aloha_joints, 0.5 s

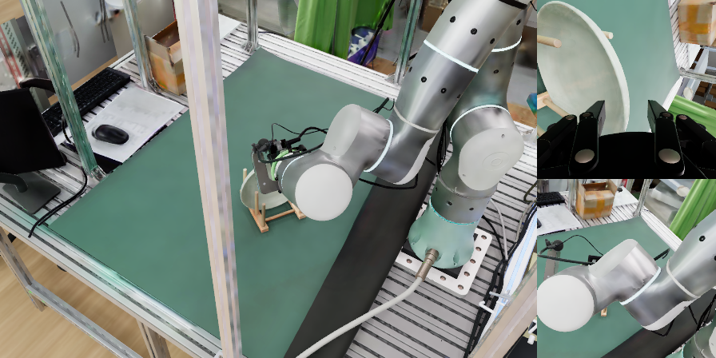R joints 36 -8 27 141 -59 21 52, 424 135 203, 56 -55 -61, 52 -34 79, 40. Camera -54 900 1121, 37 -57 -74, -83 -55 1
[0.620, -0.146, 0.472, 2.466, -1.028, 0.364, 0.912, 0.43]

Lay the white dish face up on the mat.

[0.601, -0.170, 0.440, 2.475, -1.069, 0.392, 0.922, 0.43]
